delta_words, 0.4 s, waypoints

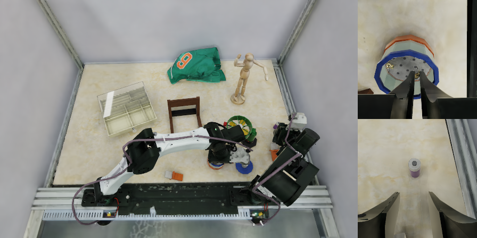R 434 897 439, 11 44 89, 99 2 -13, 39. L 135 910 308, 30 95 -9, -21 -2 -98, 7. Camera 952, -3 87 50, 100 3 0

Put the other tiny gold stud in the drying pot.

R right 0 open 1 L right 5 up 5 tipaway 1 ccw 1 tipright 1 open 15
